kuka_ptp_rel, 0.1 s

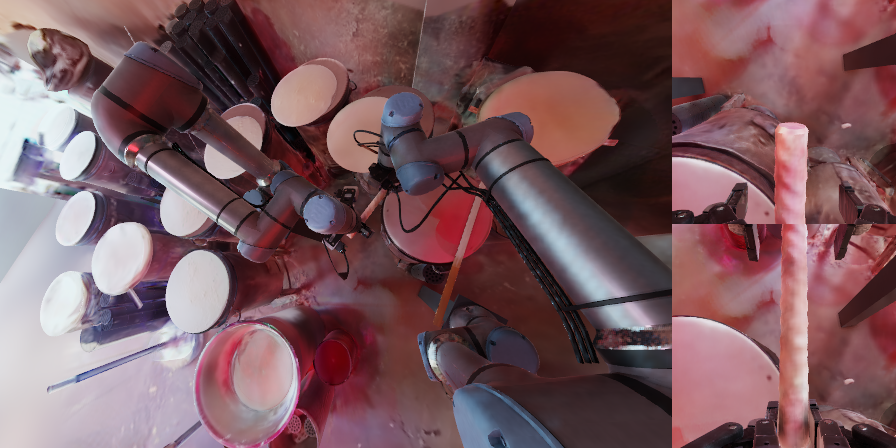R joints 132 -79 98 -102 -82 52, 276 25 955, -16 2 -99, 16 99 0, 26. L joints -8 -102 123 -111 -80 -88, 127 53 950, 18 -3 -98, 16 99 0, 74. Camera 46 -82 1595, 6 30 -95, 48 -84 -24

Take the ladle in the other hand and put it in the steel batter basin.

R: GRIP(0.0)
L: PTP_REL {A1 -0.02, A2 -0.09, A3 -0.19, A4 0.18, A5 0.00, A6 0.36}
L: GRIP(32.6)
